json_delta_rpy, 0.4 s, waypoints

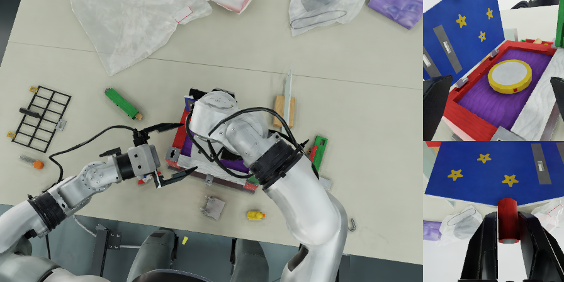R 370 2 208, 48 -4 -88, 11 99 1, 16. L 292 63 133, 50 -85 -15, -86 -47 -22, 82. Camera 141 -16 837, 24 4 -97, 17 -98 0

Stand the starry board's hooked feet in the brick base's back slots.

{"right": {"position": {"x": 2.2, "y": 0.3, "z": -1.6}, "rotation": {"roll": -0.7, "pitch": -1.0, "yaw": -0.4}, "grip": 0.00}, "left": {"position": {"x": 0.1, "y": 0.0, "z": -0.1}, "rotation": {"roll": 0.0, "pitch": 0.1, "yaw": 0.0}}}
